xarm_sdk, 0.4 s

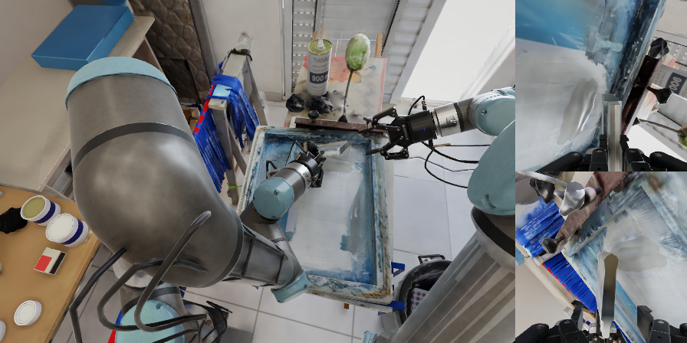R 582 -80 132, -13 88 -46, -57 -44 -69, 61. L 526 35 111, 79 -25 -56, 61 34 71, 14. Camera 58 16 775, 49 24 -84, 25 -96 -13
right.set_servo_cartesian([581.6, -80.2, 132.5, -123.5, 34.0, -11.9])
right.set_gripper_position(595)
left.set_servo_cartesian([526.4, 35.4, 111.2, 128.1, 24.7, 90.7])
left.set_gripper_position(140)

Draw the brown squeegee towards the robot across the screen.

right.set_servo_cartesian([581.9, -80.2, 132.6, -123.5, 34.0, -11.9])
right.set_gripper_position(599)
left.set_servo_cartesian([522.4, 38.3, 115.0, 128.1, 27.8, 90.2])
left.set_gripper_position(0)
